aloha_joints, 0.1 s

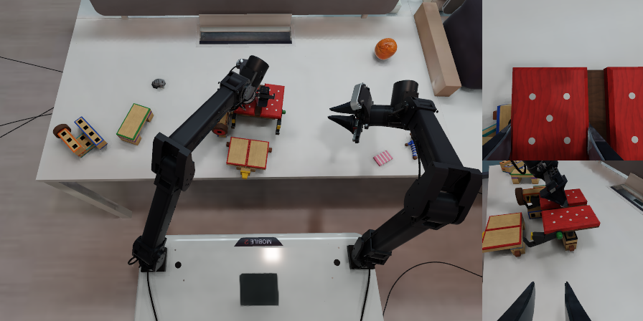R joints -11 100 77 -47 -64 -70, 390 -225 170, 31 85 -42, 94 -34 0, 29. L joints -34 131 123 -52 -13 -20, 495 27 108, 51 -8 -86, -16 -99 0, 67. Camera -42 57 907, 36 -1 -93, -1 -100 1
[-0.588, 2.286, 2.152, -0.900, -0.229, -0.351, 0.76, -0.193, 1.744, 1.336, -0.821, -1.113, -1.227, 0.33]

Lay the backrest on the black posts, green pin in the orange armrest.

[-0.588, 2.286, 2.125, -0.867, -0.229, -0.353, 0.30, -0.193, 1.744, 1.336, -0.821, -1.113, -1.227, 0.33]
